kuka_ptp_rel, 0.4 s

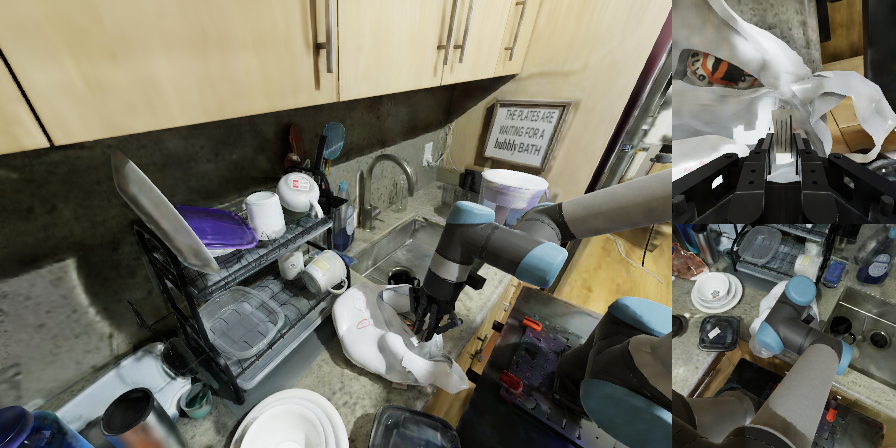R joints -185 -102 143 -133 -73 103, 332 178 272, 6 29 -95, -95 30 3, 18. Camera 207 602 800, 57 -64 -51, -75 -66 -3

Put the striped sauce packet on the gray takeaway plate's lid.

PTP_REL {A1 15.65, A2 4.83, A3 -5.00, A4 -0.52, A5 -1.22, A6 0.27}
GRIP(18.2)
